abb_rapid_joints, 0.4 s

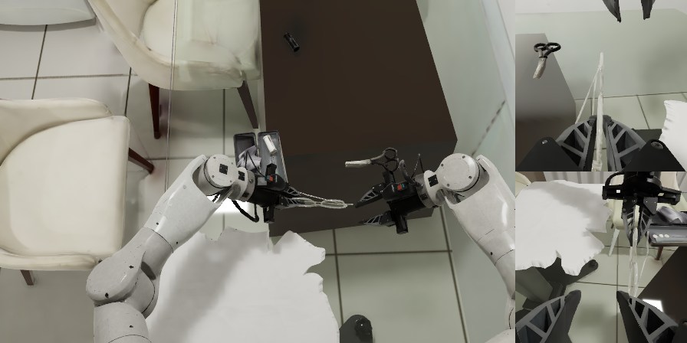R joints -16 -29 0 -72 44 -9 74, 424 -224 109, -8 74 -67, 100 9 -2, 39. L joints 31 -70 -18 -56 -31 6 -59, 482 -78 56, -7 -82 -57, -100 9 0, 5. Camera 72 13 1181, 40 1 -92, -3 -100 -2
T_ROB_R: MoveAbsJ [-15.9,-28.6,0.2,-72.1,44.2,-8.7,74.4], vmax, fine, tool0;
T_ROB_R: g_MoveTo 39.5;
T_ROB_L: MoveAbsJ [31.0,-69.8,-18.2,-56.2,-30.9,6.2,-58.9], vmax, fine, tool0;
T_ROB_L: g_MoveTo 4.9;

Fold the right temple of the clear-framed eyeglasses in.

T_ROB_R: MoveAbsJ [-13.6,-28.6,-3.3,-72.1,45.6,-9.4,73.6], vmax, fine, tool0;
T_ROB_R: g_MoveTo 40.0;
T_ROB_L: MoveAbsJ [32.1,-71.0,-17.8,-53.6,-30.5,4.0,-58.5], vmax, fine, tool0;
T_ROB_L: g_MoveTo 0.0;
